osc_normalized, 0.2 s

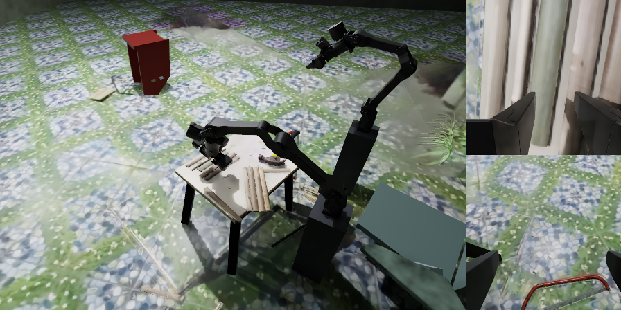R 351 -309 289, 76 0 -65, 2 -100 1, 86. L 541 345 42, 25 -26 -93, -95 12 -29, 31. Camera 13 1044 862, 38 -64 -67, -86 -51 0

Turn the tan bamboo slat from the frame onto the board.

[0.000, 0.000, 0.000, 0.000, 0.000, 0.000, -1.00, -0.163, 0.177, -0.022, -0.021, 0.180, 0.404, 0.26]
